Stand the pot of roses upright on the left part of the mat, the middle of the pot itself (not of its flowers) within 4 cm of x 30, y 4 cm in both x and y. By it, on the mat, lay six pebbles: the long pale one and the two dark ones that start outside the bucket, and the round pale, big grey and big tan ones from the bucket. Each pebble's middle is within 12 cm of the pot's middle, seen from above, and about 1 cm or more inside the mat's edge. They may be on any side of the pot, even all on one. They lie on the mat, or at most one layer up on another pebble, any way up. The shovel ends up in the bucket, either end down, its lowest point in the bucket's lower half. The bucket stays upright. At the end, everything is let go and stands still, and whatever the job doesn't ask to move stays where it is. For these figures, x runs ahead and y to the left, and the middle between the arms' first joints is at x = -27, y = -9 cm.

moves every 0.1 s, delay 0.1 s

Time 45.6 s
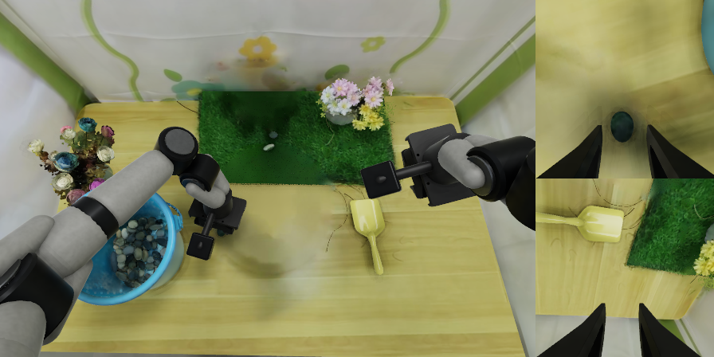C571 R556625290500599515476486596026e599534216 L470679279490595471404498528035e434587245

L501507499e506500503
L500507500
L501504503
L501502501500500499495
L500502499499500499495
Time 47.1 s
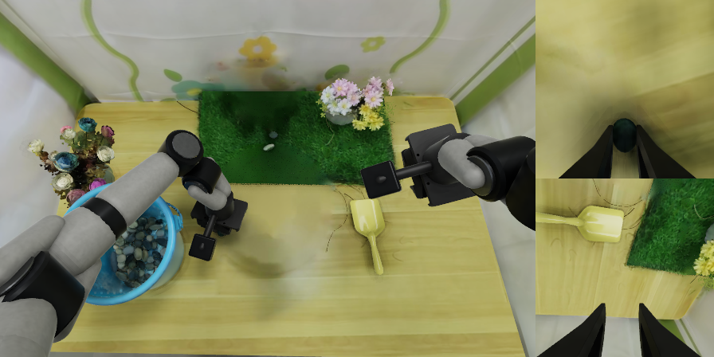C571 R556625290500599515476486596026e599534216 L471682279491595471404499529018e435587246

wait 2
L500493500
L500485500
L500478514503494501500
L501475531507488502500
L500480539508485502500
L499487539507485502500
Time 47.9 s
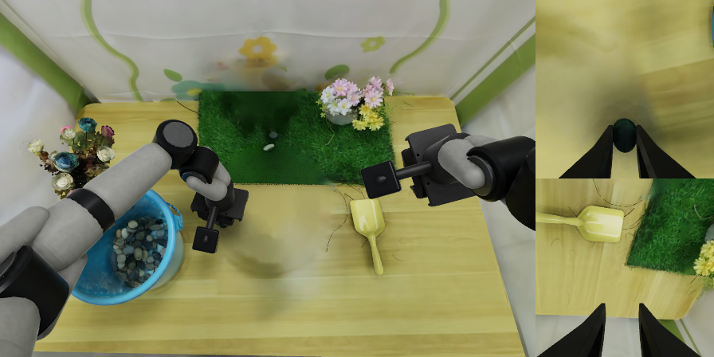C571 R556625290500599515476486596026e599534216 L473674287494597475401499516018e434582247

L498494528504489502500
L500495528504490501500
L499494535506487500500
L497495530505489500500
L493497528505489500500
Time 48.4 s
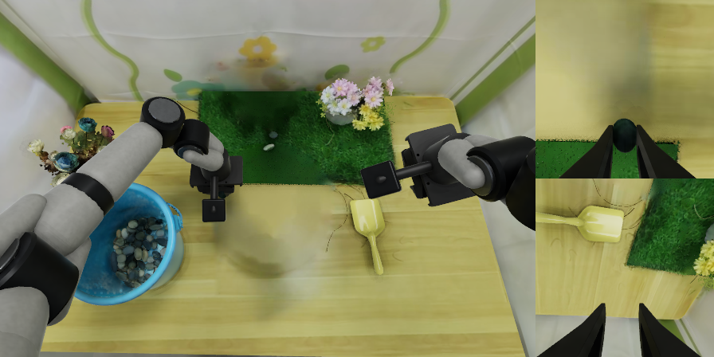C571 R556625290500599515476486596026e599534216 L471672301498598482400497494018e438581250

L492498532505487500500
L494498527504489499500
L494502522503491499500
L495503522504491499500
L494503520503491499500
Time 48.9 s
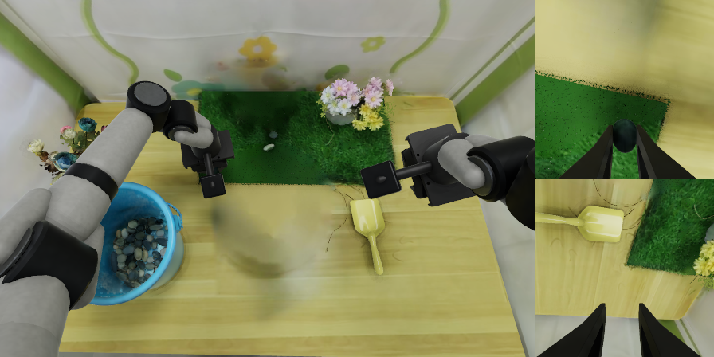C571 R556625290500599515476486596026e599534216 L466671315501599489403499475018e443582252

L495504514502493499500
L499508507501495499500
L502510503501497499500
L502511501
L501508501500498499500
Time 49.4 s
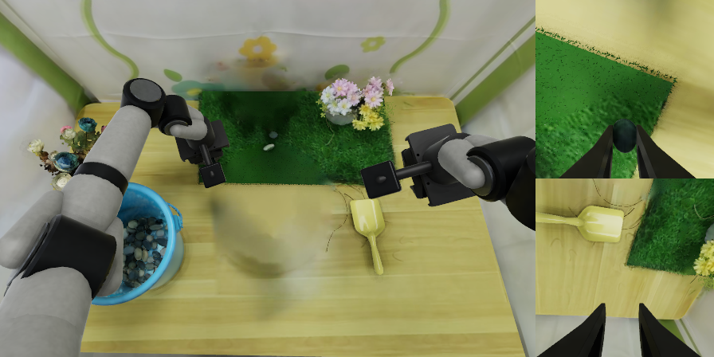C571 R556625290500599515476486596026e599534216 L464675320502600492406500466018e447584254

L502506501
L502507501501499499500
L502508500501498499500
L501507500
L499502502500499500514
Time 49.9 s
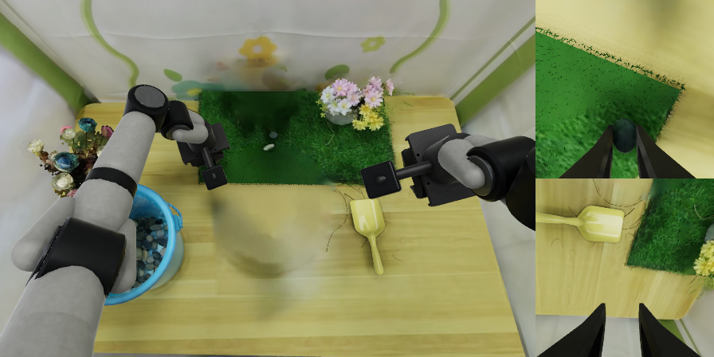C571 R556625290500599515476486596026e599534216 L463678320504600493407501463020e449586254

L502500501500500500512
L505500500500501499508
L502499500
L500498502
hold
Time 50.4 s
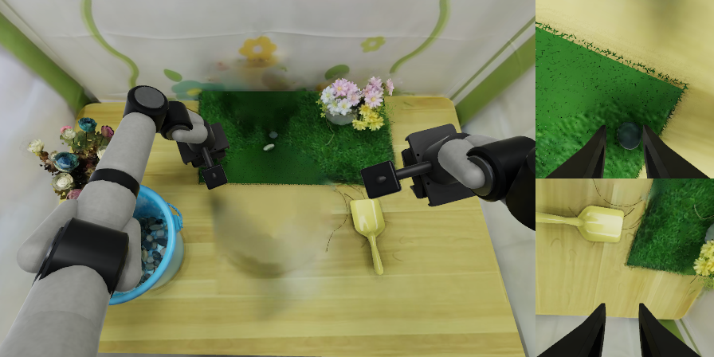C571 R556625290500599515476486596026e599534216 L464679320504600493407501464029e449587254

hold
hold
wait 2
L500491500
L500483500
L495467503501491501500
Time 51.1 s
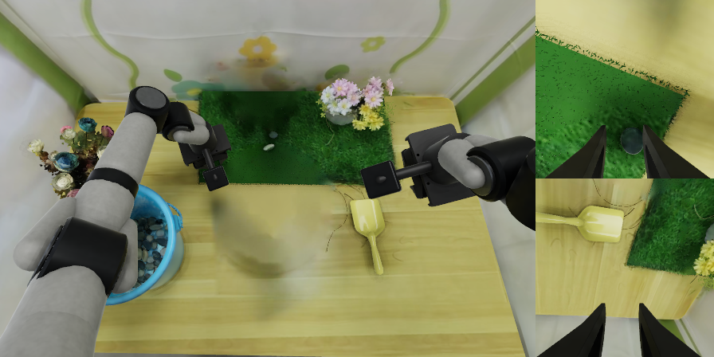C571 R556625290500599515476486596026e599534216 L467677318506599491406502465029e446583253

L489455505502482503500
L485451500501479503500
L481451498500478503500
L479455495500478504500
L483457489500479503500
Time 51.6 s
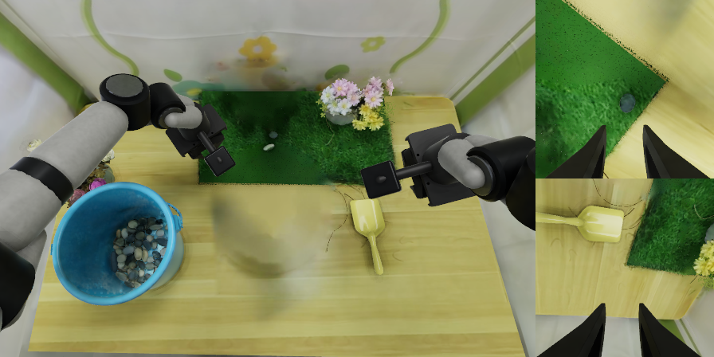C571 R556625290500599515476486596026e599534216 L464656318505600495423501436029e430567246

L483460484500480502500
L479461482500479502500
L474466478500479502500
L474470474500479502500
L474477472500480502500
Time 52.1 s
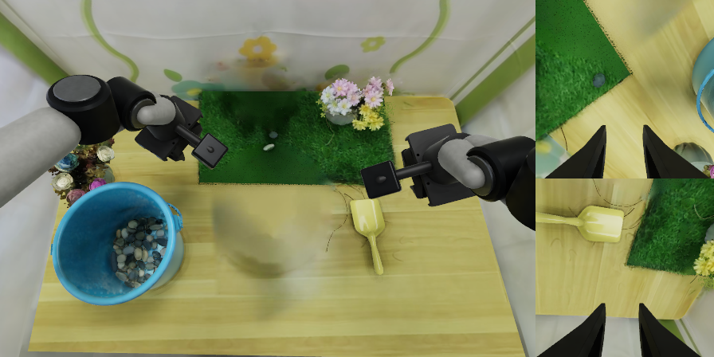C571 R556625290500599515476486596026e599534216 L456639307505600496449499414029e418552235

L475482472501481501500
L481488481501487501500
L480491479500486501500
L479492475500483500500
L482494477500487500500
